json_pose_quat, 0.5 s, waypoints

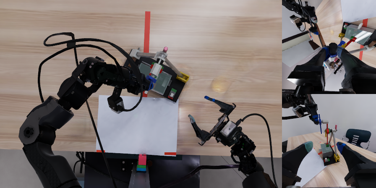R 260 -159 201, 62 77 14, 78 -63 0, 69. L 318 2 251, -9 -72 -69, 32 64 -70, 22. Camera 222 20 1209, 7 0 -100, 4 -100 0
{"right": {"position": [0.260, -0.159, 0.201], "rotation": [0.326, -0.592, -0.281, -0.681], "gripper": 0.069}, "left": {"position": [0.318, 0.002, 0.251], "rotation": [0.021, 0.166, 0.904, -0.393], "gripper": 0.022}}

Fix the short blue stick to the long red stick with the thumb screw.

{"right": {"position": [0.260, -0.158, 0.201], "gripper": 0.070}, "left": {"position": [0.319, 0.001, 0.252], "rotation": [0.021, 0.164, 0.905, -0.392], "gripper": 0.000}}
